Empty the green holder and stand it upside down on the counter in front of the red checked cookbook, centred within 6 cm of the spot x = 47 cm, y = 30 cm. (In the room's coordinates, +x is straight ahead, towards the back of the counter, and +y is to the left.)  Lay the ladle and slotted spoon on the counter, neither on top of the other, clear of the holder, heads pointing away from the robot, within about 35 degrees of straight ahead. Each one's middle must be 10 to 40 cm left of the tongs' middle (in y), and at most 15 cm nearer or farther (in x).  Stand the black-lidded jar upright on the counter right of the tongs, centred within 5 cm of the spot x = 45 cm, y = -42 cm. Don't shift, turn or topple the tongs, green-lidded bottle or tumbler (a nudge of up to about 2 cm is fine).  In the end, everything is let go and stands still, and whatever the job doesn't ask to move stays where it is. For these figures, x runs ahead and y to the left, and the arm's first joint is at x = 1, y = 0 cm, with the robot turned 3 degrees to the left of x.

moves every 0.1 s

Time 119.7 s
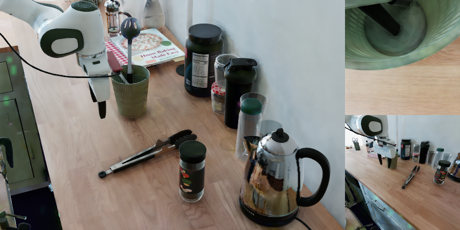C536 R447708545502600506538505407087e347594495

R498497499500497500460
R496494498500495500460
R491486496500487500474
R485477494499481500493
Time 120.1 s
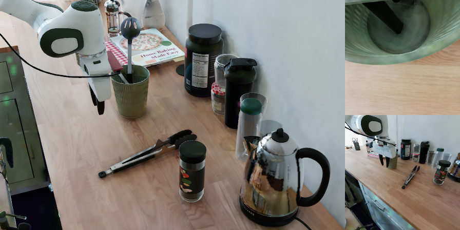C536 R446708545501600506543505410047e346594495

R480469491499475500500
R478463490499473500500
R477460488500471499500
R478460487499471499500
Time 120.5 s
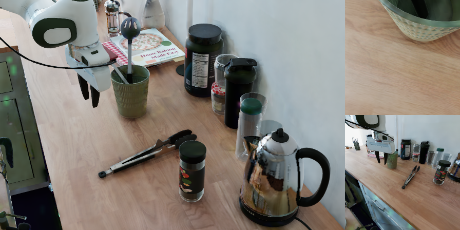C536 R440699543499600506565505424047e339595491

R482462489499470499500
R486463491499470499500
R496465496499470499500
R504466500499470499500
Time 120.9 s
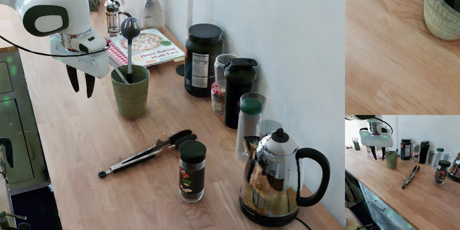C536 R437690542499600506584504446047e334597486

R513467505499470500500
R520469508498470500500
R525470511498470500500
R529472513498470500500
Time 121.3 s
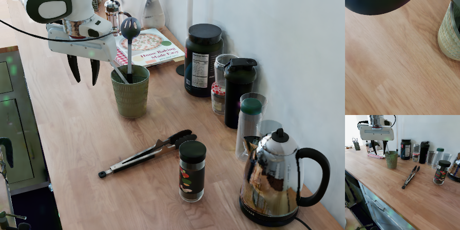C536 R440682545499600506596502473047e336596485

R531473513497470501500
R532473513497471501500
R532472513497471501500
R532472514497470500500
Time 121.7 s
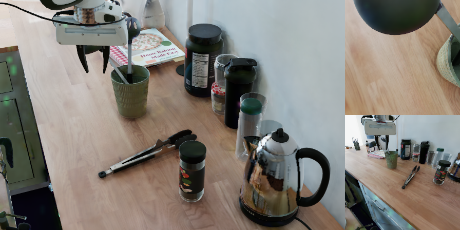C536 R448675549499600505600501501047e344595488

R532471514497470500500
R532471514498470500500
R532471513498470500500
R532471513497471500500
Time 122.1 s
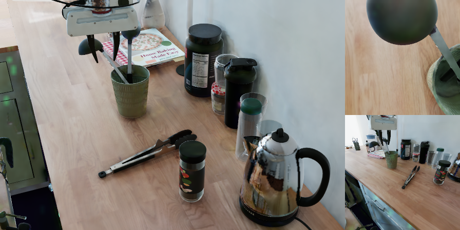C536 R455668553499600504595500530047e351594492

R532471513497471500500
R532471514497470500500
R533471514497470500500
R533471514497470500500
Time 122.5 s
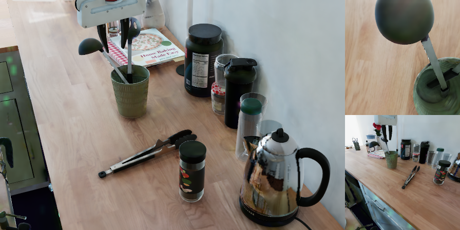C536 R462661557499600503583499556047e358594496

R533470514497471500500
R533470514497471499500
R533470515498471499500
R533470515498470499500
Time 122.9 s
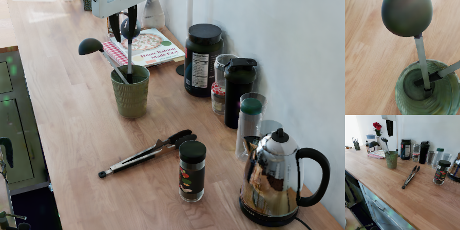C536 R470653561500600502563499577047e365596502

R532471515498471500500
R531471515498472500500
R526476513498477500500
R521481511499483500500
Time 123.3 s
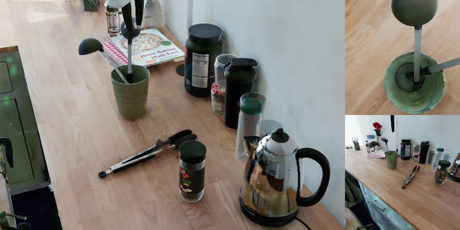C536 R476647564501600501542499591047e372598507

R515487508499489501500
R510490504499494501500
R507492502499497501500
R505493501
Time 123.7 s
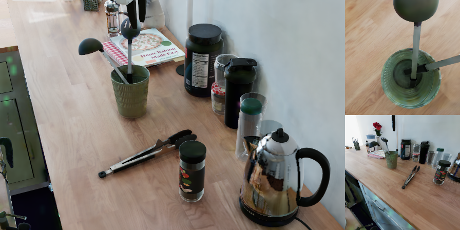C536 R479646566501600500536500593047e375599509

R504494501
R503494501
R503495501
R502497501
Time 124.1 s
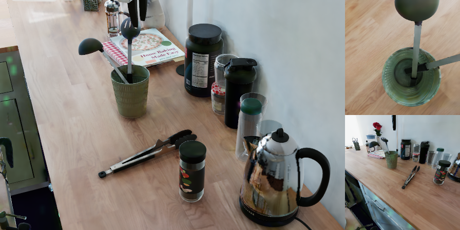C536 R479644565500600499535501594047e376599510

R501499502
hold
hold
hold
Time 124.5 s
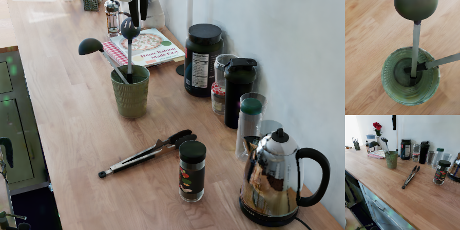C536 R480644566500600499535501594047e377600511

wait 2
R494505501502500502500
R489511502502500504500
R480522505503499508500
R473532506504499511500
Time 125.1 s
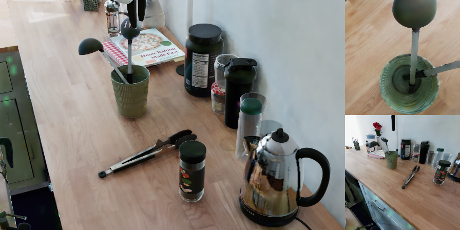C536 R477647568495600502535500594047e377600511

R470537506504499512500
R467539505504499512500
R465540504505499512500
R462540504505500512500
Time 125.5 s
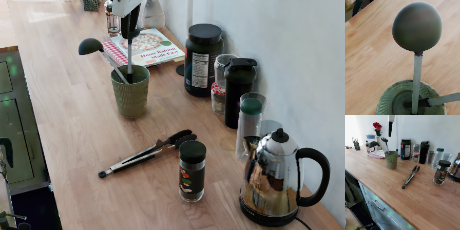C536 R469658571482598505534501594047e377600511

R470529501504500509500
R470530501504500508500
R470531502505500507500
R468535503505500507500
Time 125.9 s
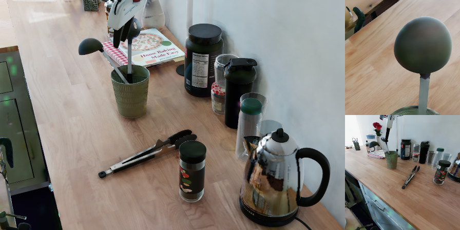C536 R462666573471595508533502594047e377600510

R475528501504501504500
R479528500503501501500
R482525500
R482524501502500499500
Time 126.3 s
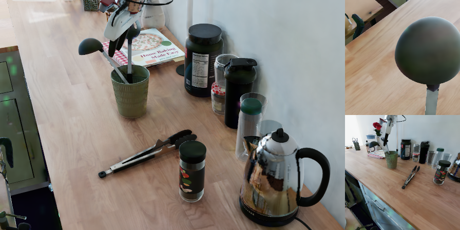C536 R457674574466594509533502594047e376599510

R483522501
R484520501
R487517501502501498500
R488514501502501497500
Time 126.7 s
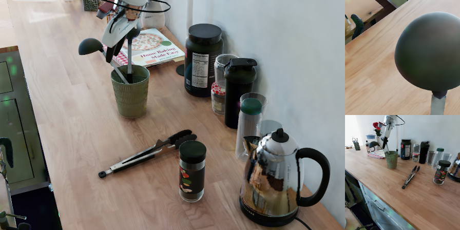C536 R455679574465593510533503594047e375599510

R488513500502501497500
R488512500502500497500
R488512500502500497500
R489511500502500497500
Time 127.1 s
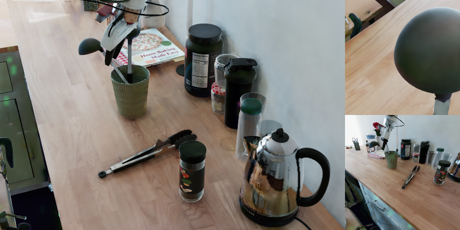C536 R454682575465593510533502594047e375599509

R490508500501500497500
R491506499501500497500
R492504499501500497500
R493503499501501497500
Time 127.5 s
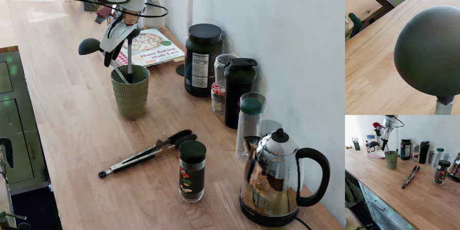C536 R454683575466593510533502594047e374599509

R493503499501501497500
R492504498
R493504497
R495505496
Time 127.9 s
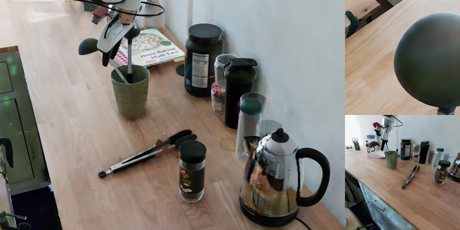C536 R452683575468594512533499594047e372598508

R499504496
R501503497
R503501498
R503500500
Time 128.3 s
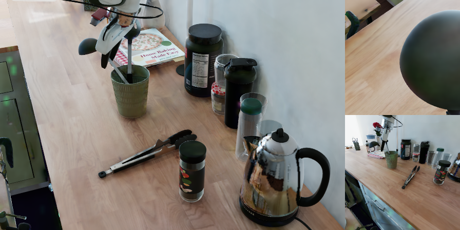C536 R451684574468594512534500594047e371597507

R502499500
R502499501
R502499501
R503499500
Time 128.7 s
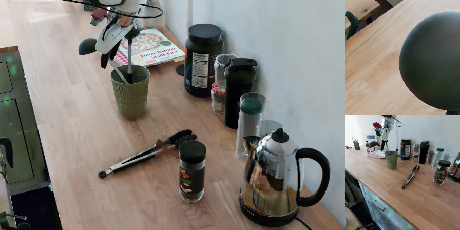C536 R451684574468594512534500594047e371597507

R503499500
R503499500
R502499501
R502500501
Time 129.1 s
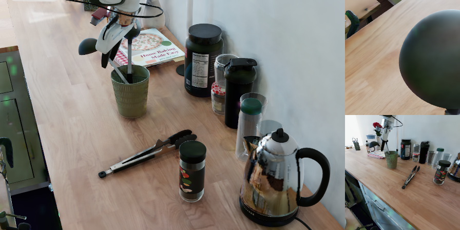C536 R452683574468594512534500594047e371597507

hold
hold
hold
hold
hold
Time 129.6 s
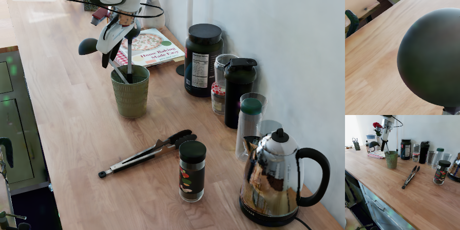C536 R452684575468594511534500594047e372598507

hold
hold
hold
R499499499
R498499499500499501460
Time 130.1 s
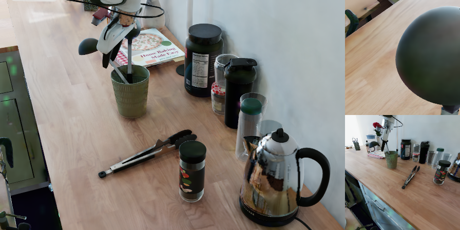C536 R452684575468594511534500594039e372598507

R498499499500499501460
R499499499500499501469
R499500499500500500488
R499500499500500500488
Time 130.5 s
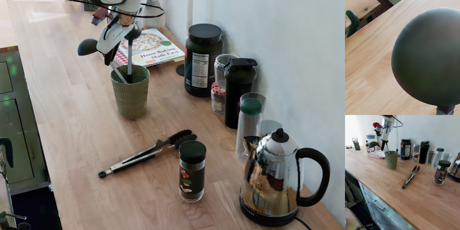C536 R452684575468594511534500594013e372598507

R499500500500500500488
R497492500
R495485501
R489465503
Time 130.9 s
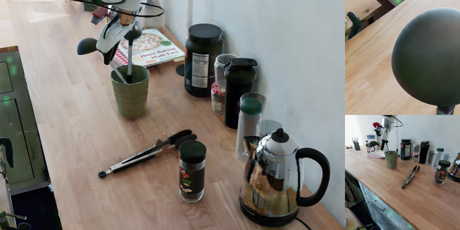C536 R451682574467594511533501594013e372598507

R484448506
R479431508
R475422510
R475421508
